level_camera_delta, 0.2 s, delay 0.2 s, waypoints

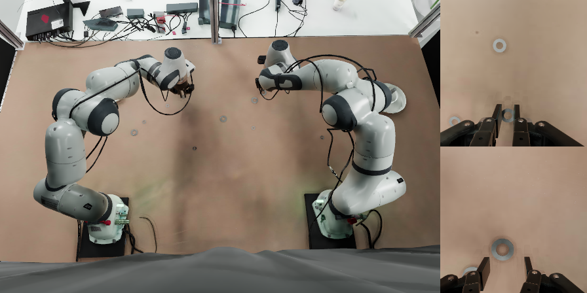R 243 1264 763, 0 100 -1, 100 0 4, 48. L -205 1262 729, -2 100 1, 100 1 5, 18. Camera 1309, 0 95 33, 100 1 0

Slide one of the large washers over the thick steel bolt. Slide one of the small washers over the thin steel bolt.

R494508508501502500499 L501501500500500500482
